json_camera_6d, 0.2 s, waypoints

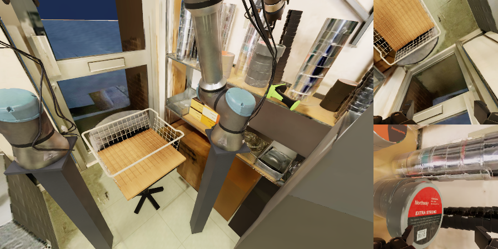R 435 -477 791, 48 6 87, 43 -89 -18, 87. L -605 -446 590, -17 40 90, -98 6 -21, 88. Camera 395, 10 -78 -61
{"right": {"position": [0.435, -0.477, 0.791], "rotation": [-0.764, -0.457, 0.456, 0.426, -0.888, -0.175], "gripper": 0.087}, "left": {"position": [-0.605, -0.446, 0.590], "rotation": [0.142, 0.915, -0.377, -0.976, 0.065, -0.210], "gripper": 0.088}}

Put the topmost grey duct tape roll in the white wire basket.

{"right": {"position": [0.430, -0.457, 0.803], "rotation": [-0.765, -0.453, 0.457, 0.393, -0.891, -0.225], "gripper": 0.088}, "left": {"position": [-0.605, -0.446, 0.590], "rotation": [0.142, 0.915, -0.377, -0.976, 0.065, -0.210], "gripper": 0.088}}
